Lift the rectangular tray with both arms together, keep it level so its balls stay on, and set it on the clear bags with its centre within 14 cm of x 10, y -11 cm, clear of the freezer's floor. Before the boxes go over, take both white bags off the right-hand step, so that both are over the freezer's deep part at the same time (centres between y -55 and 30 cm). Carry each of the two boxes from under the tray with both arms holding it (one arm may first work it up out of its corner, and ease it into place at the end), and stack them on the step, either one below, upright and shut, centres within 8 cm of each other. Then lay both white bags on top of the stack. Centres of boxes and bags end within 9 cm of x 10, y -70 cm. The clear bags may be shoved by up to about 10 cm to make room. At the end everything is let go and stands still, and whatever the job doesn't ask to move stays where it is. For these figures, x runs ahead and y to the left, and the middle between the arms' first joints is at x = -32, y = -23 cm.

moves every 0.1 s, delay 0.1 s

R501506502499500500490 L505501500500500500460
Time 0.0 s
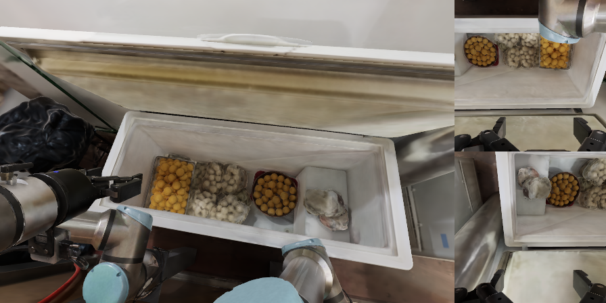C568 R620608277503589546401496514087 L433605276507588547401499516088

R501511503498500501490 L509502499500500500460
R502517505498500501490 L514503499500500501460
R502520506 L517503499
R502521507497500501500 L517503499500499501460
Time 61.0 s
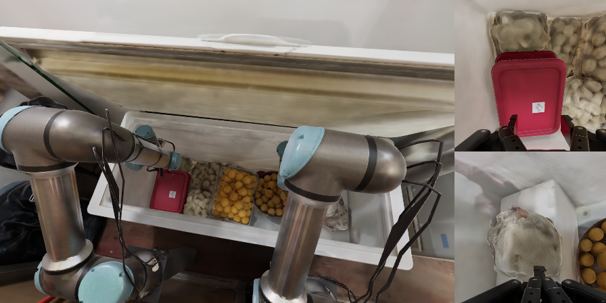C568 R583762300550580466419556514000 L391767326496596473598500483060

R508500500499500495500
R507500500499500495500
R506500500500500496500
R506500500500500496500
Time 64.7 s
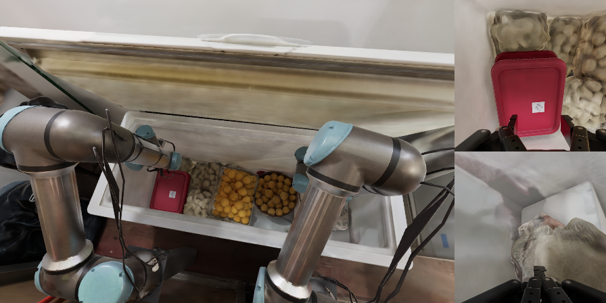C568 R606767287550572452423562513000 L391767326496596473598500483060

R520505486497503503500
R520505486497503503500
R520506486497503503500
R520506486497503503500
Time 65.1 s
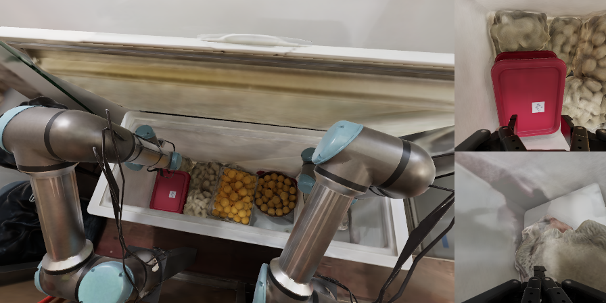C568 R610768284548572449422561513000 L391767326496596473598500483060

R520506486497503503500
R520505486497503503500
R520505486497503503500
R520506486497503503500
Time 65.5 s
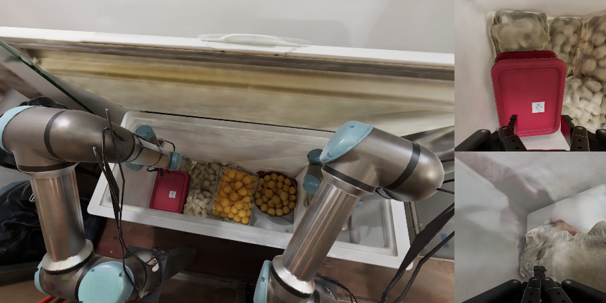C568 R615769281545572446421559513000 L391767326496596473598500483060

R520506486497503503500
R520507486497503503500
R520507486496503503500
R519508486496502503500
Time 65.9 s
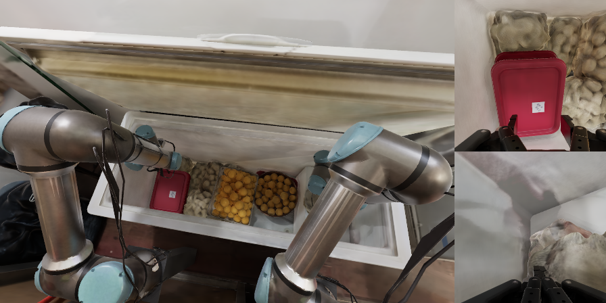C568 R620771278542571444420558514000 L391767326496596473598500483060

R519508486497502503500
R517507487497502502500
R514511490498502502500
R511515493
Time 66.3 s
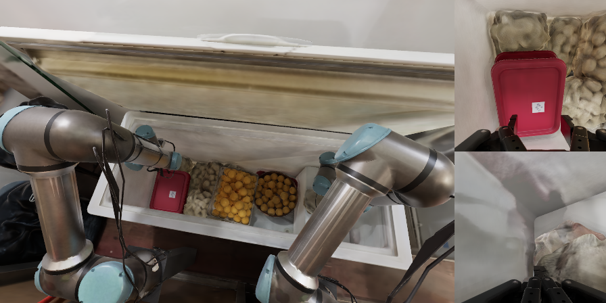C568 R624772275539570441419557514000 L391767326496596473598500483060

R509518494
R507520496
R504521497
R501522498
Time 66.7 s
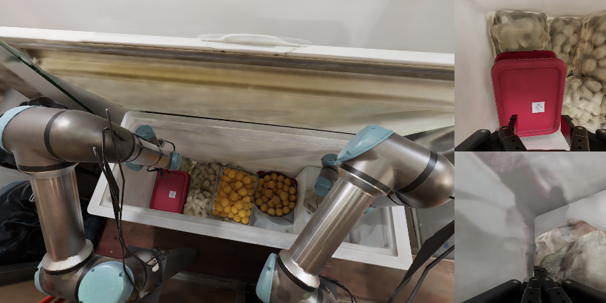C568 R626776273538570440418556514000 L391767326496596473598500483060

R499519499
R494517500
R489515501
R484514502499500500500
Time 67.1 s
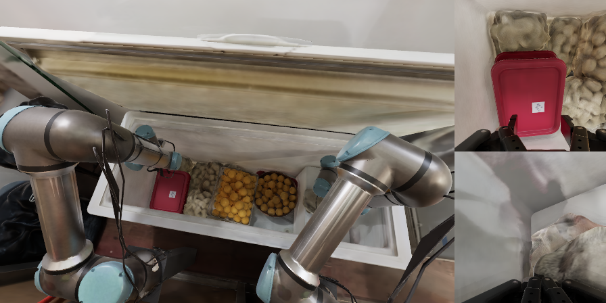C568 R626781273538570440419556514000 L391767326496596473598500483060

R481514502499501499500
R481513501
R480513501
R479513500
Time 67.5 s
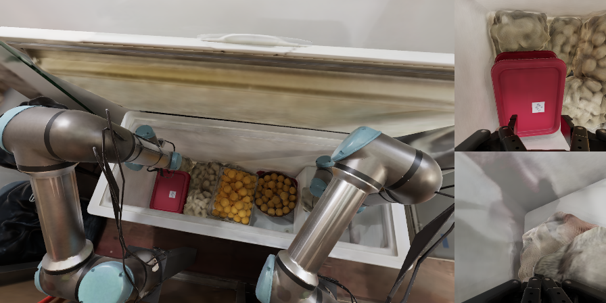C568 R623784274539569439419557514000 L391767326496596473598500483060

R481512500499500499500
R480512500
R479513501
R480513500499501500500
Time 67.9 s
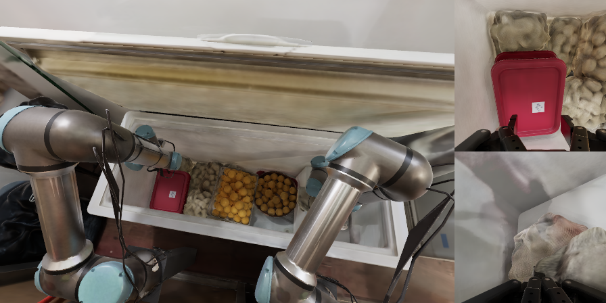C568 R619786274540568439420559514000 L391767326496596473598500483060

R500500500500500500500
hold
R503498499
R503497499
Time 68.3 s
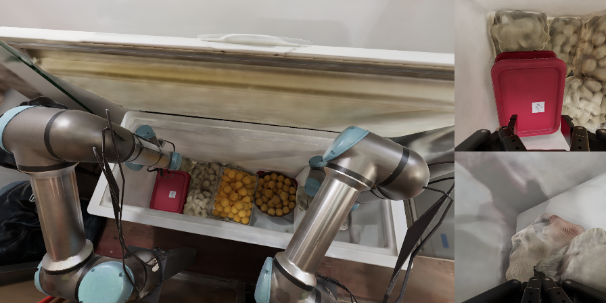C568 R618786275540568439421559514000 L391767326496596473598500483060

R507495498
R506495499
R505496499
R504497500
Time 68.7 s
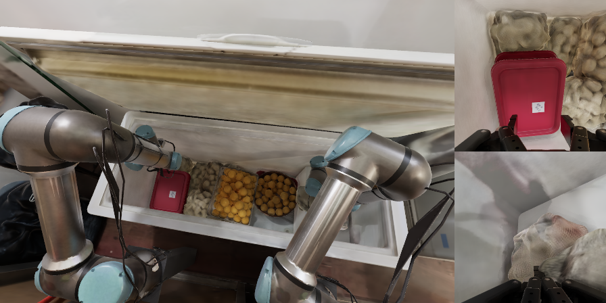C568 R619786274540568439420559513000 L391767326496596473598500483060

R502497500
R501498500
R501498500
hold
hold
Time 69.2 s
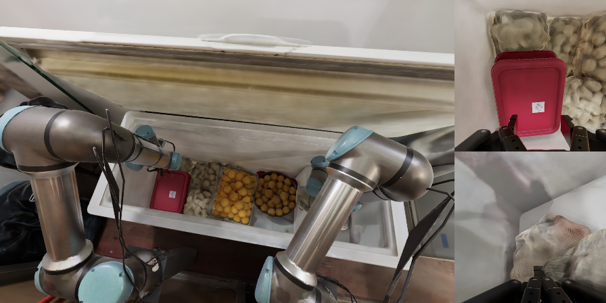C568 R620785274540568439420559514000 L391767326496596473598500483060

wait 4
R500495500
R500489500
R500489500
R499485500
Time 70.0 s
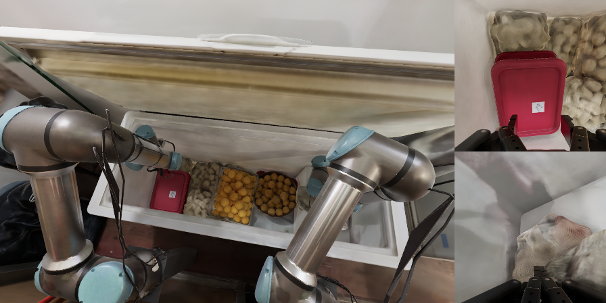C568 R620784274540568439420559514000 L391767326496596473598500483060

R497483501
R495480501500500499500
R494478502
R494480502
